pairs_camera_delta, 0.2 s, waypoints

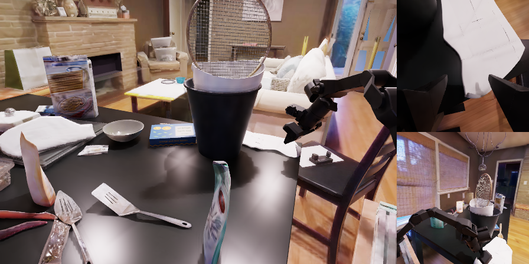R 350 27 945, -35 66 67, 74 -24 63, 66. Camera 477, 2 -91 -41

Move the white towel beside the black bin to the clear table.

position x=-17 y=+28 z=+21 rotation rx=-0.4 ry=+1.9 rz=+0.4 grip=-1
